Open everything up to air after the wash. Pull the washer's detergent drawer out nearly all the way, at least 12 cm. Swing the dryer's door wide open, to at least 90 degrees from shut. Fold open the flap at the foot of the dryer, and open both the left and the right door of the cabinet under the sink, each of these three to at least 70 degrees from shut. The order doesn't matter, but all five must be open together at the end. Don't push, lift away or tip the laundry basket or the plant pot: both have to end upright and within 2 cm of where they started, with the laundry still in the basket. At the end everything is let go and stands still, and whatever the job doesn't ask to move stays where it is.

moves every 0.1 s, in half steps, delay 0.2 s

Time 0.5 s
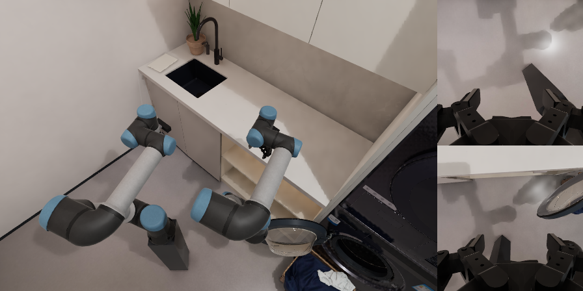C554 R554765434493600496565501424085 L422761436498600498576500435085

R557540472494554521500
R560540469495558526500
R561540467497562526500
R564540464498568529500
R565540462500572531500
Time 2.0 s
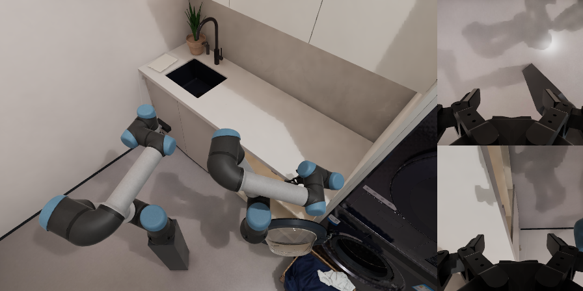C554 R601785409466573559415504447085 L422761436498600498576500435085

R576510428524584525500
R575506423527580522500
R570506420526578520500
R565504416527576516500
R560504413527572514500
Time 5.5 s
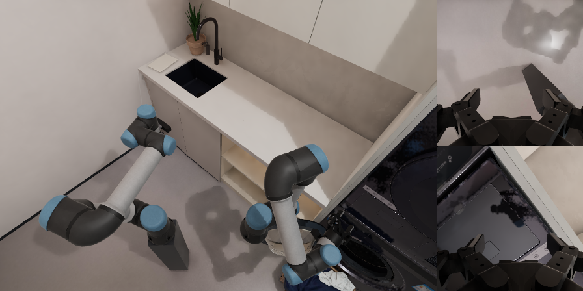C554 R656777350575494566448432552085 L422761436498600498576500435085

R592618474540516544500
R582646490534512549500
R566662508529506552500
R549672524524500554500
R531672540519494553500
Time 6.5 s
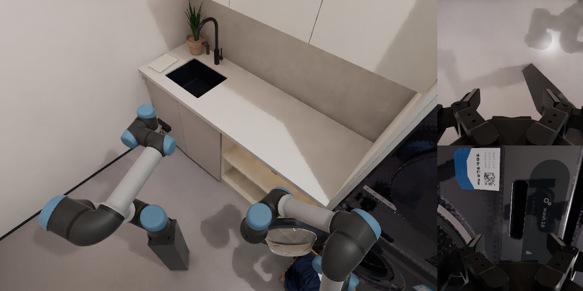C554 R678838354575525561515403521085 L422761436498600498576500435085

R497526512500496506500
R499508504
hold
hold
hold
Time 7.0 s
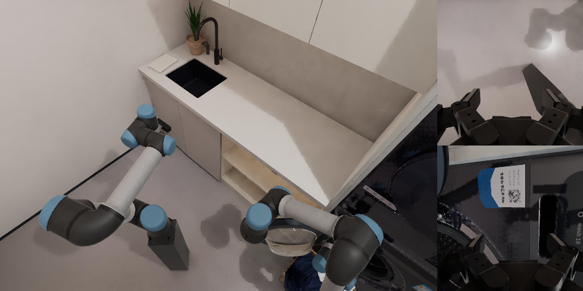C554 R677845357571530564522405520085 L422761436498600498576500435085

R510502509
R518506517
R523508523
R523508521
R520506516
R519504514
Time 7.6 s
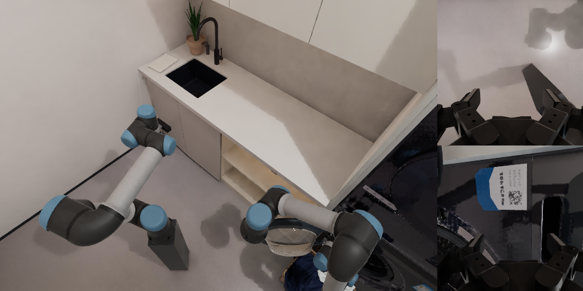C554 R680847361571530564522405520085 L422761436498600498576500435085

R512504508
R509502505
R506502502
R504504501
R502504499
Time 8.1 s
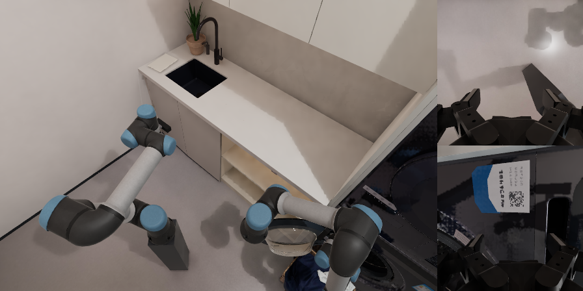C554 R682848363571530564522404520085 L422761436498600498576500435085

R501506498
R499506496
R497508495
R494508492500502500500
R493508490500504500500
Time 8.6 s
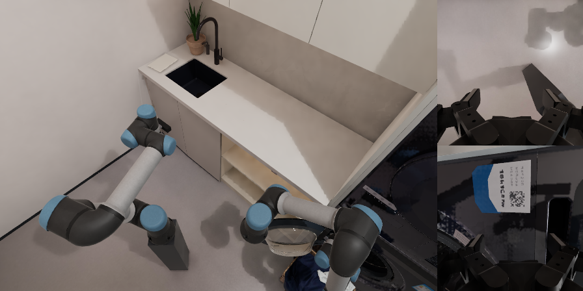C554 R682848363571529564521404520085 L422761436498600498576500435085

R488508484499506502500
R486508484499506502500
R481508478499508502500
R479508478499508502500
R478508475499508502500
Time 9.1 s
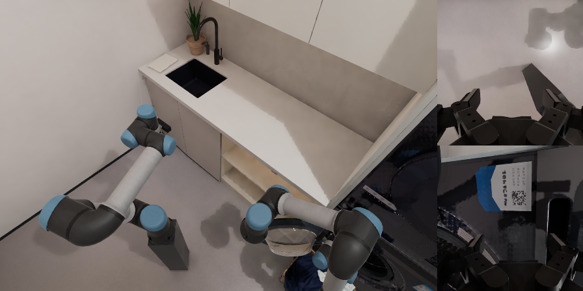C554 R680848360573528562522404518085 L422761436498600498576500435085

R480508476498508501500
R478508475498508501500
R478508475498508501500
R478508475499508502500
R478508475499508502500
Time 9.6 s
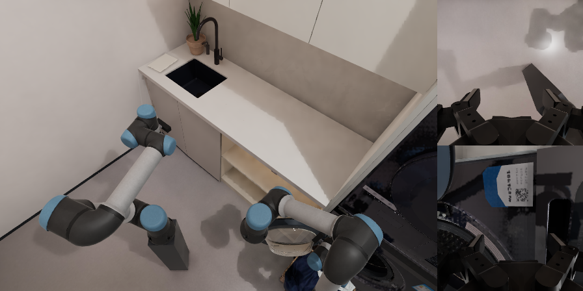C554 R675848356577529558523404517085 L422761436498600498576500435085

R478508475499508502500
R478508475498508501500
R478508475499508502500
R478508475499508502500
R477508477499508502500
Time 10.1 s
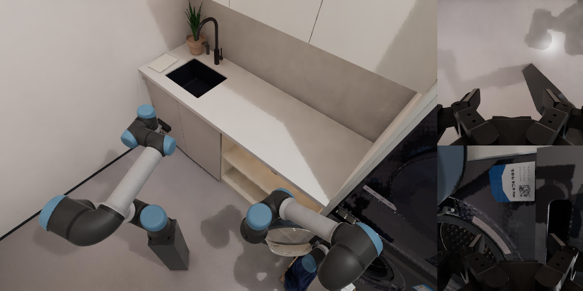C554 R670848351580529553524404516085 L422761436498600498576500435085

R478508475499508502500
R478508475499508502500
R477508477499508502500
R477508477499508502500
R477508477499508502500
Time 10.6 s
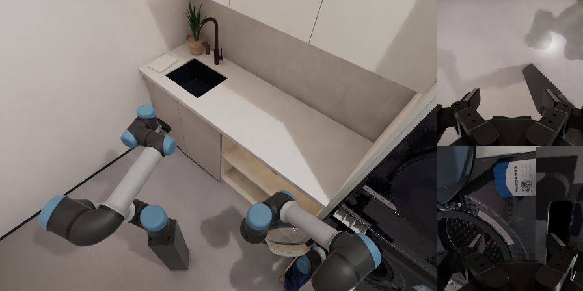C554 R666848346582529549525404515085 L422761436498600498576500435085

R477508477499506502500
R478508475499508502500
R481506480499506502500
R484504483499506502500
R489502487
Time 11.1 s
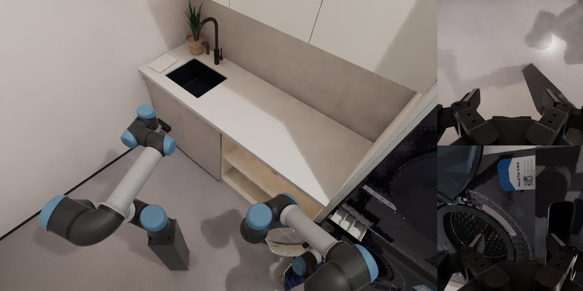C554 R661848342585529544526404513085 L422761436498600498576500435085

R491500489
R491500493
R491498493
R492498492
R491498489
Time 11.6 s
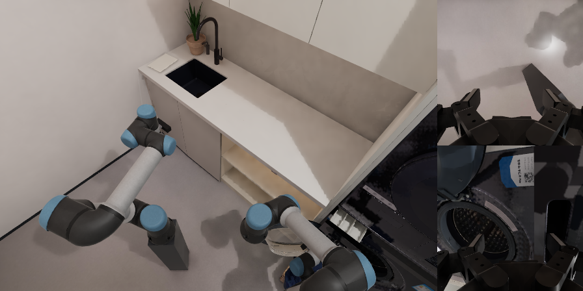C554 R659848339585529543526404513085 L422761436498600498576500435085

R487498488
R483496485
R481492480
R481490480
R479476480
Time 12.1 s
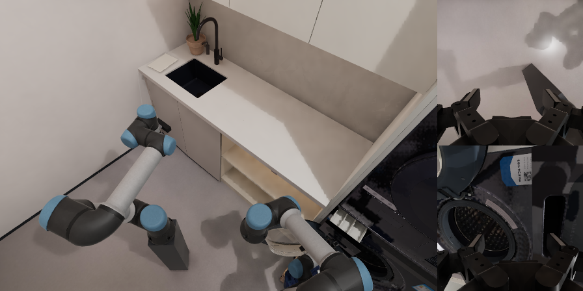C554 R656846336585529543526404514085 L422761436498600498576500435085

R480464482
R480428482
R484402483
R489376489
R496372493
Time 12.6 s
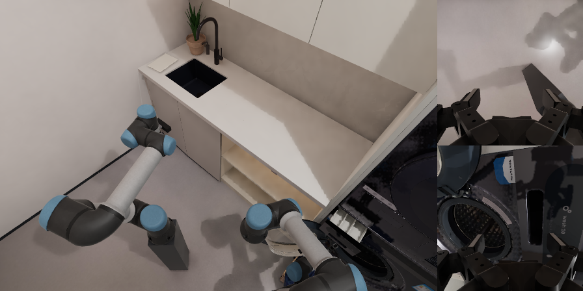C554 R652835332585529543526404513085 L422761436498600498576500435085

R499416498
R501462498
hold
hold
R505496495495502496500
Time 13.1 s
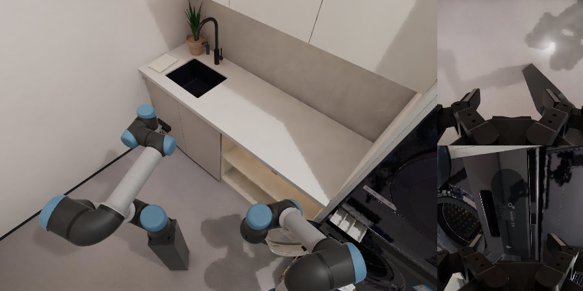C554 R651819332585529543526404513085 L422761436498600498576500435085

R523486486483502485500
R549468474469500471500
R576442467453494452500
R592410474443490436500
R597374494437482420500
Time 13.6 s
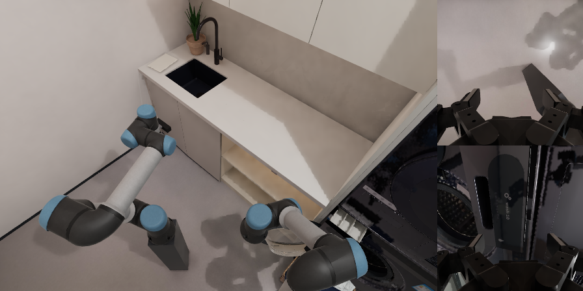C554 R658814328589523539512405528085 L422761436498600498576500435085

R591338525436474408500
R573316560437462399500
R545308593442452395500
R512316615447442398500
R480338623454438404500
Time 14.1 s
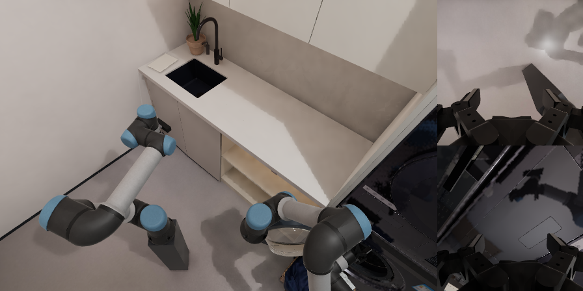C554 R677780335580482557444444561085 L422761436498600498576500435085

R459366619458438414500
R449400602466444428500
R454430576474456445500
R467458545484472467500
R484480520492488485500
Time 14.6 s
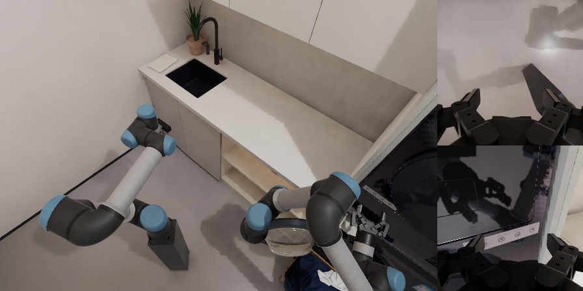C554 R669752359529469591406510533085 L422761436498600498576500435085

R494494507497496497500
hold
hold
hold
R507504506
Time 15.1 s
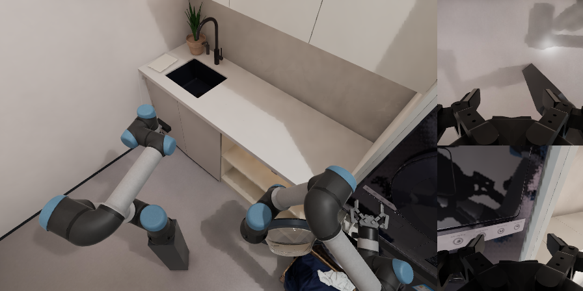C554 R667750362522470593405516527085 L422761436498600498576500435085

R512510510
R513512512
R510508509
R509504507
R509502505
R507504504
R504506501
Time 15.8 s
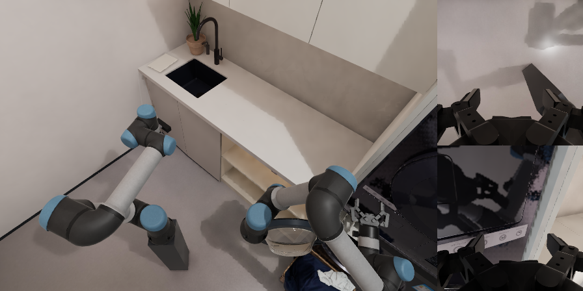C554 R669751364521471593405517527085 L422761436498600498576500435085

R502506501
R502508499
R502508501
R502510501
R502508501
R502510499
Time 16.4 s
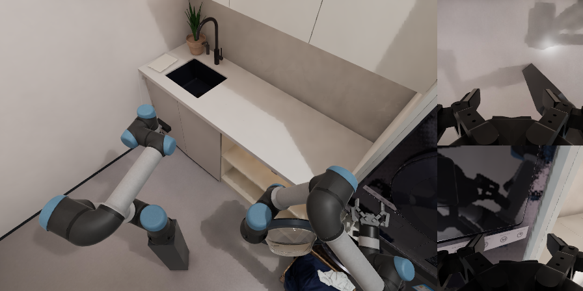C554 R670752364521471593405517527085 L422761436498600498576500435085

R501510498
R499510498
R499508496
R497508495
R497508495
R496508493
R496508493
R494508492
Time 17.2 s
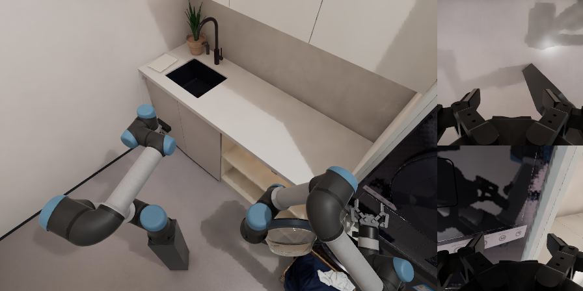C554 R669752363521470593405517527085 L422761436498600498576500435085

R496508493
R496508493
R496508493
R494508492
R494508492
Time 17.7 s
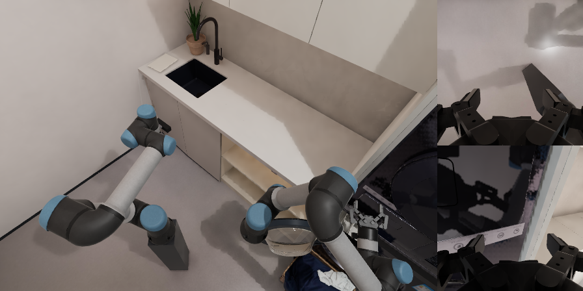C554 R667752362521470593405517527085 L422761436498600498576500435085

R496508493
R496508493
R495508495
R494508492
R496508493
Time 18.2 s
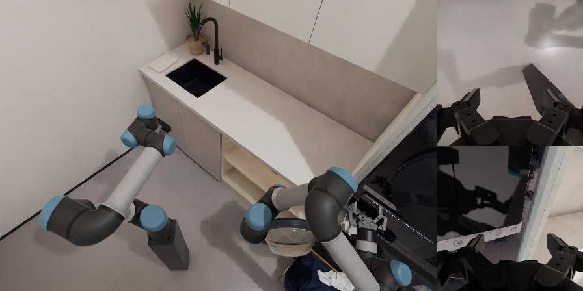C554 R666752360521470593405517527085 L422761436498600498576500435085

R496508493
R495508495
R494508492
R494508492
R496508493
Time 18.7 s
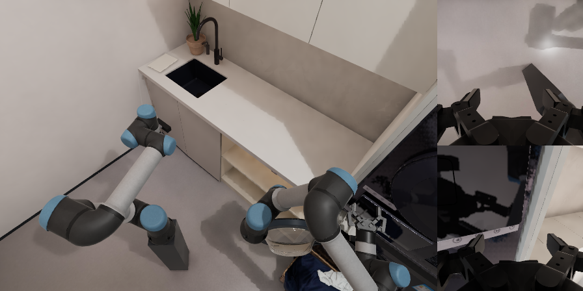C554 R664753359521470593405517527085 L422761436498600498576500435085

R495508495
R497508495
R497508495
R499508496
R497508495
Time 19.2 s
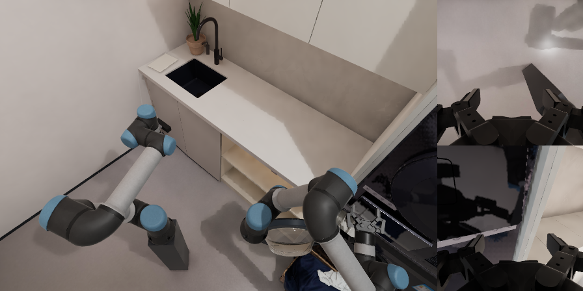C554 R663753358521470593405517527085 L422761436498600498576500435085

R497508495
R497508495
R499508498
R499508498
R499508498
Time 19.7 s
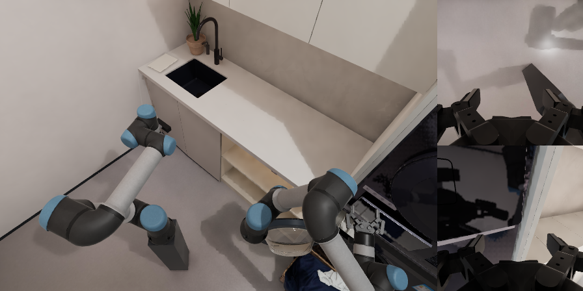C554 R662753357521470593405517527085 L422761436498600498576500435085

R499508496
R499508496
R499508498
R499508498
R499508498
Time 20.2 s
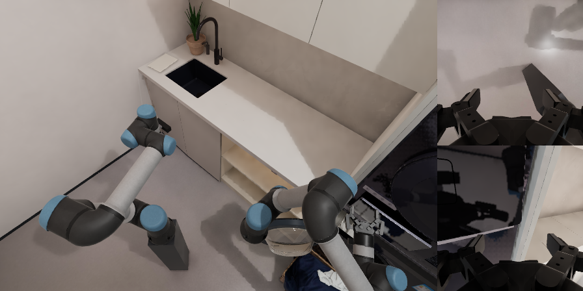C554 R662753356521470593405517527085 L422761436498600498576500435085

R497508495
R499508498
R501508498
R502506501
R502506501
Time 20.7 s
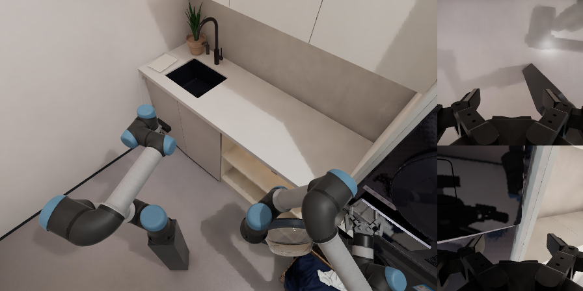C554 R661754355521470593405517527085 L422761436498600498576500435085

R502506501
R502506501
R502506501
R502506501
R502506501
R502498501
R502490501
R513490504485506494500
R525496507471510486500
R533502509460514481500
R533502509460514481500
R533504507460514481500
R533506507462514481500
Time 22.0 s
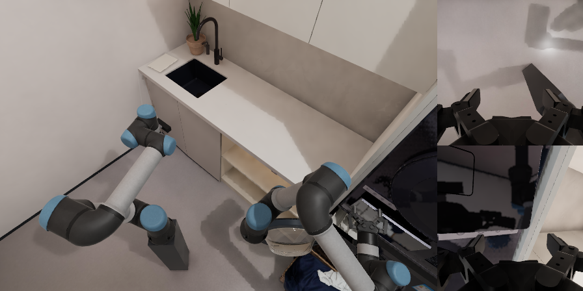C554 R666753357526487596410532529085 L422761436498600498576500435085

R524506504474510489500
R521510506476508489500
R522516504474508489500
R521516506475508487500
R519518499475510487500
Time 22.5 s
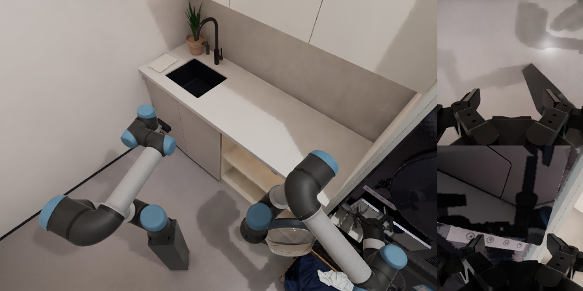C554 R672755358533507594417549526085 L422761436498600498576500435085

R518522497475510487500
R516522494474510489500
R501516490485506494500
R487510486
R478512481
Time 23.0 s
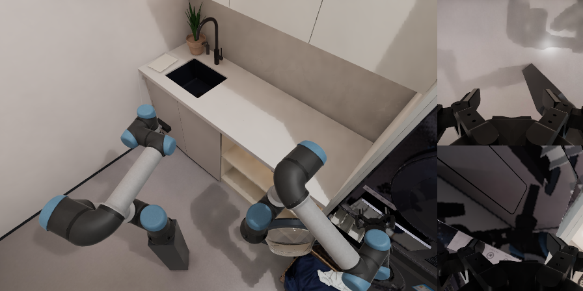C554 R675759357541521589423560521085 L422761436498600498576500435085

R479512480502502501500
R485510486
R485510486501506502500
R484512483499506502500
R479514478501508502500
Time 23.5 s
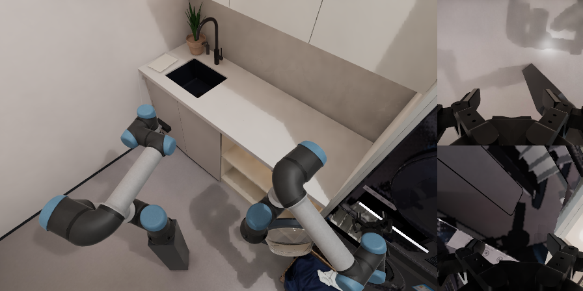C554 R672761353542521588423560522085 L422761436498600498576500435085

R479516478502506501500
R482514483
R482514483500506500500
R482516483
R484516483499506502500
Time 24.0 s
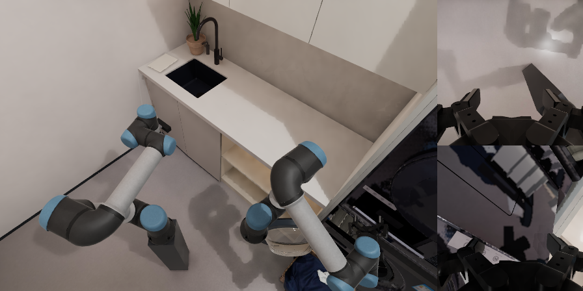C554 R668764349546521586424560526085 L422761436498600498576500435085

R484516483501504502500
R484518483501506502500
R484516483
R484518483502506499500
R484520483505506497500
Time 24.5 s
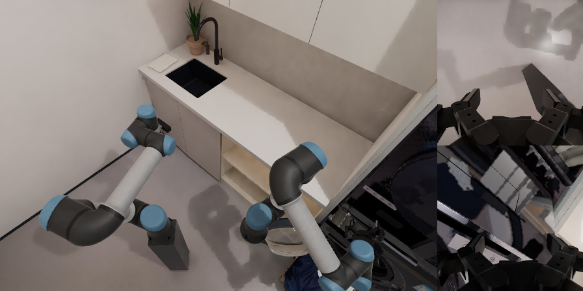C554 R664767345549521585425559529085 L422761436498600498576500435085

R486520484507506498500
R486520484507506498500
R486522484507506498500
R485522486507506498500
R487524486507504498500
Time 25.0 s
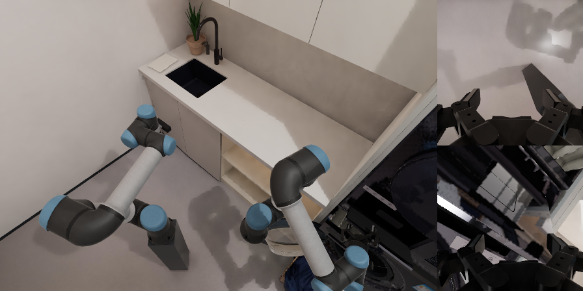C554 R661771341553517583428560534085 L422761436498600498576500435085

R485524486507504498500
R487524486505504497500
R487524486507504498500
R489526489507502498500
R489526489507500498500
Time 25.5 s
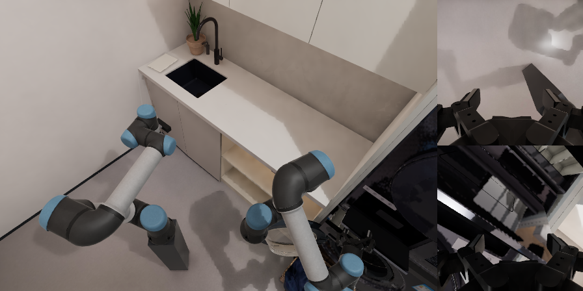C554 R659775338556513582430560538085 L422761436498600498576500435085

R490526491505500497500
R488528490507500498500
R490526491507502498500
R490526491507500498500
R492528492505500497500
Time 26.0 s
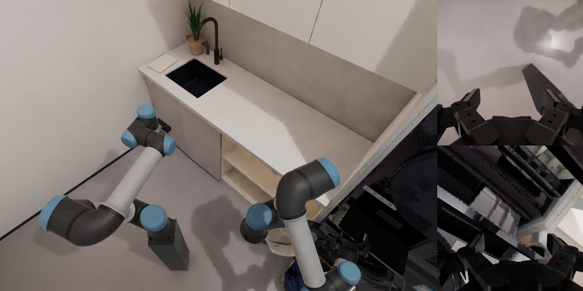C554 R656781336556508582432560541085 L422761436498600498576500435085

R492526492507500498500
R492526492507500498500
R491528493507500498500
R493528494505500497500
R495528495505502497500
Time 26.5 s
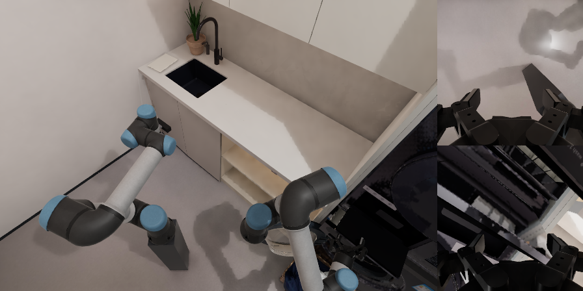C554 R655786334556504583433560543085 L422761436498600498576500435085

R495530495505500497500
R495528495
R489520489
R481510480
R479506480
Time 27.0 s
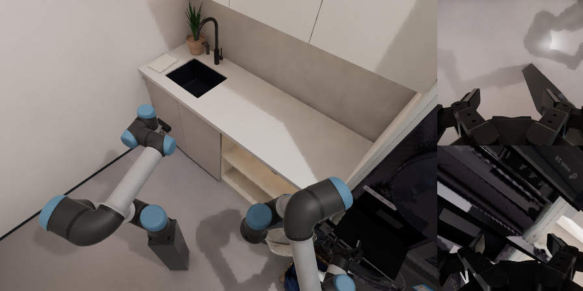C554 R654792333556501583434561544085 L422761436498600498576500435085

R479504480
R479504478
R478502475
R478500475
R477498477
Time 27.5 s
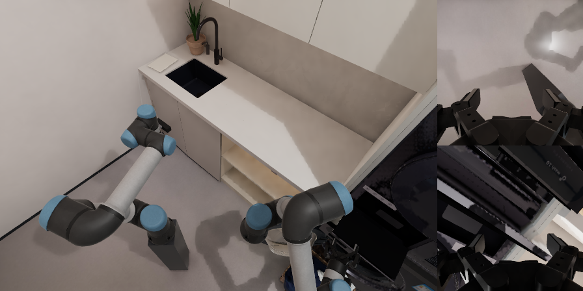C554 R649792328556501583434561544085 L422761436498600498576500435085

R481498480
R486480484
R488460484
R491420489
R495394495
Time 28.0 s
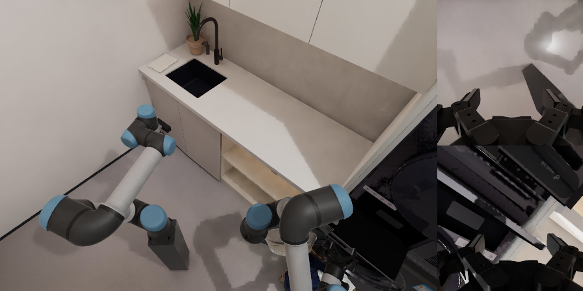C554 R645789325556501583434560545085 L422761436498600498576500435085

R499418498
R499464498
hold
hold
hold
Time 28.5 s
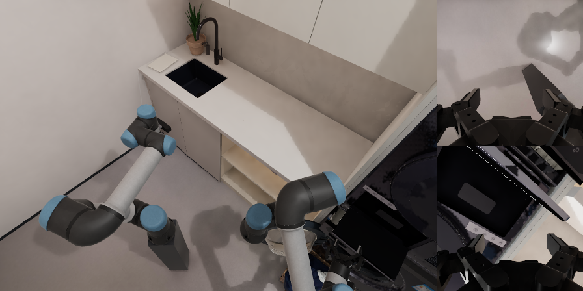C554 R645776324556501583434560545085 L422761436498600498576500435085

R503496497502500501500
R515488490506498502500
R531476478512492503500
R550466468517488507500
R568458463522482510500
R585454463525480513500
R600452468527478516500
R612454477526476518500
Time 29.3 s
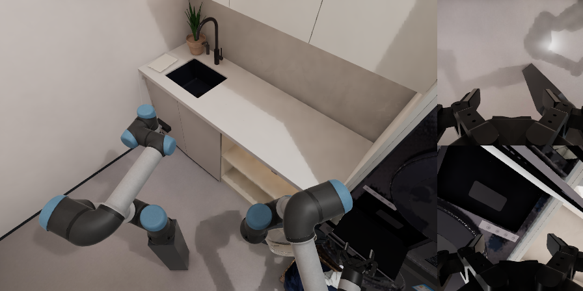C554 R656768317548493587426551545085 L422761436498600498576500435085

R619460489528476520500
R622466501527476522500
R621472513525476522500
R614478523521476520500
R601486532519480520500
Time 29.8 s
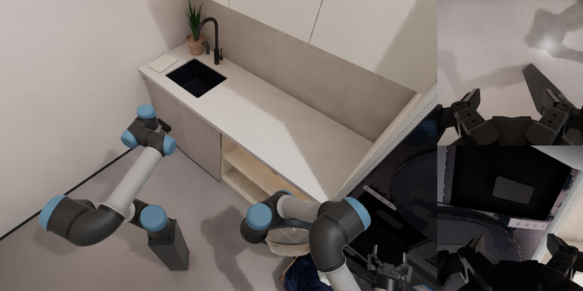C554 R682758315534480592413530538085 L422761436498600498576500435085

R584492534516484519500
R565496528511488513500
R540500519508492508500
R518504509503496503500
R505506504
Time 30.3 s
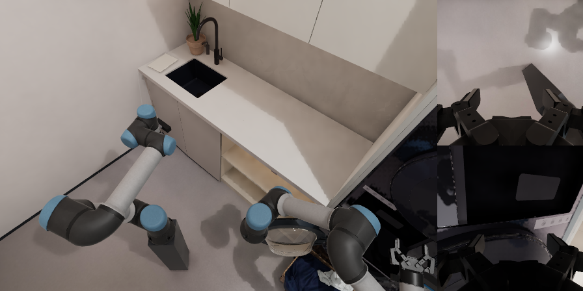C554 R699755321525474593406516529085 L422761436498600498576500435085

R502506501
R502504501
R502504501
R502504501
hold
hold
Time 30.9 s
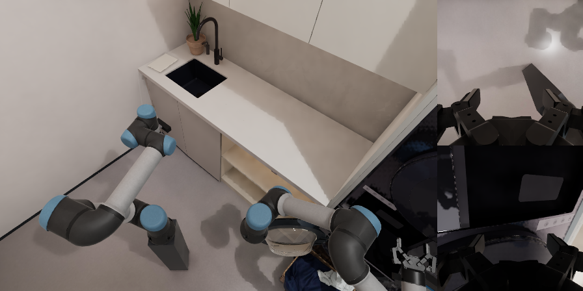C554 R699755321524473593406516529085 L422761436498600498576500435085

R510500509506500500500
R518498517511500499500
R524496525513500497500
R514496516507500498500
R514496516
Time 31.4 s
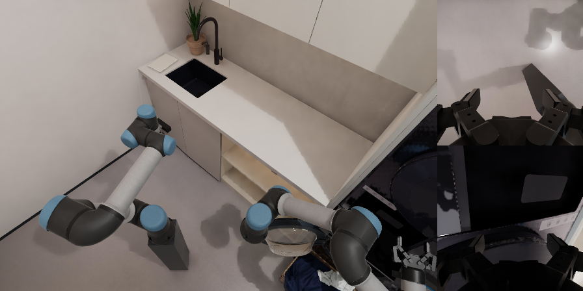C554 R702755324524468592406515530085 L422761436498600498576500435085

R516494517
R516494517
R508494508
R502494501
R502492501
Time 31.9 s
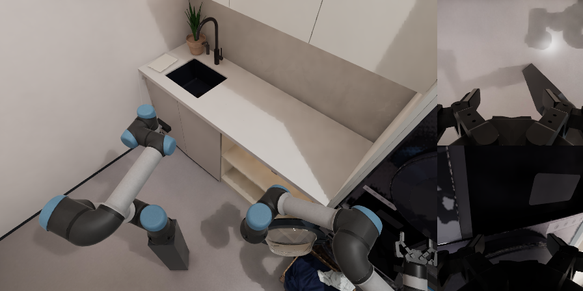C554 R705754327524467592406515530085 L422761436498600498576500435085

R502492501
R500492500
R500492500
R498490499
R498490499
